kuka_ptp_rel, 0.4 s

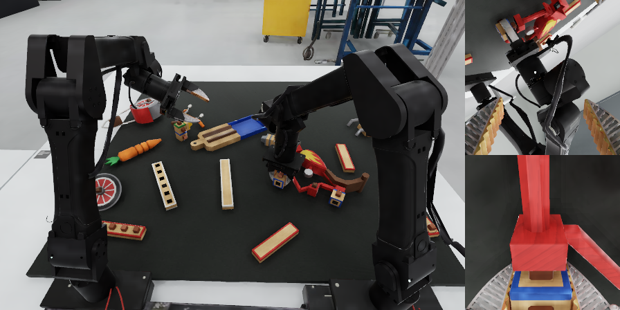R joints 30 116 76 -50 1 56, 319 -115 31, 1 -1 -100, -46 -89 0, 31. L joints -3 121 107 -78 63 -50, 398 120 217, -6 -89 -45, 78 -33 54, 59. Camera -195 -3 566, 75 4 -66, 4 -100 -1

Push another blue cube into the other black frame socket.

R: PTP_REL {A1 -0.72, A2 0.57, A3 0.97, A4 -0.42, A5 0.01, A6 -0.73}
R: GRIP(0.0)
L: GRIP(58.7)
